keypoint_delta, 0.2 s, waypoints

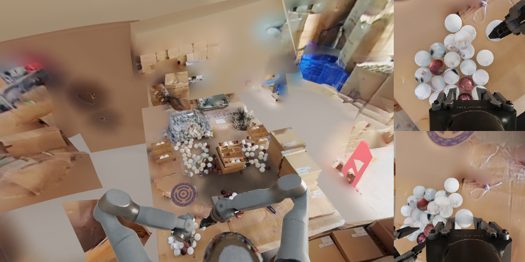R 7 1246 396, -39 92 -3, 88 39 27, 36. L -92 1253 310, 0 100 0, 92 0 -38, 41. Camera 1310, -2 71 71, 100 2 0

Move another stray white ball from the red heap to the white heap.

R499504499509504503488495497 L500500500504500498496500502
